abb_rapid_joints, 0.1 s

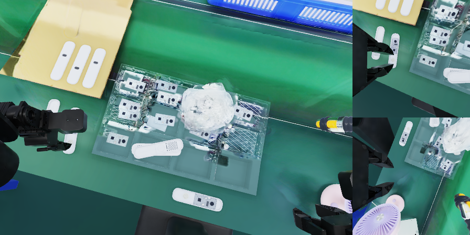R joints 68 -93 -63 -152 -153 45 -71, 215 -222 134, 16 7 -98, 37 -93 0, 49. L joints 84 70 67 -138 -3 47 -69, 241 451 55, 0 0 -100, -95 -31 0, 30. Camera 210 111 692, 27 6 -96, 25 -97 1
T_ROB_R: MoveAbsJ [68.1,-92.9,-63.2,-151.7,-152.7,45.4,-70.7], vmax, fine, tool0;
T_ROB_R: g_MoveTo 48.8;
T_ROB_L: MoveAbsJ [83.9,69.9,66.6,-138.3,-2.9,46.6,-69.4], vmax, fine, tool0;
T_ROB_L: g_MoveTo 30.4;

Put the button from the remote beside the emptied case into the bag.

T_ROB_R: g_MoveTo 49.1;
T_ROB_L: MoveAbsJ [85.0,68.9,66.6,-136.4,-4.5,40.5,-69.4], vmax, fine, tool0;
